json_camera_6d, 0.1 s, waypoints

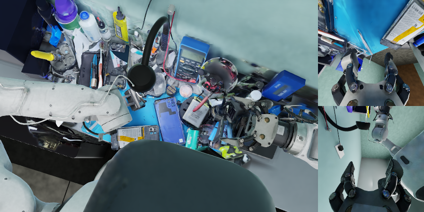R 156 28 680, -95 -28 10, -29 96 -5, 96. L -175 47 945, -22 16 96, 44 90 -5, 73. Camera 1004, 0 -18 -98
{"right": {"position": [0.156, 0.028, 0.680], "rotation": [0.084, 0.077, 0.993, -0.288, 0.956, -0.050], "gripper": 0.096}, "left": {"position": [-0.175, 0.047, 0.945], "rotation": [0.872, -0.408, 0.269, 0.437, 0.898, -0.054], "gripper": 0.073}}

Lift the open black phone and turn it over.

{"right": {"position": [0.156, 0.028, 0.679], "rotation": [0.083, 0.081, 0.993, -0.291, 0.955, -0.053], "gripper": 0.097}, "left": {"position": [-0.152, 0.089, 0.942], "rotation": [0.935, -0.100, 0.339, 0.156, 0.977, -0.143], "gripper": 0.085}}
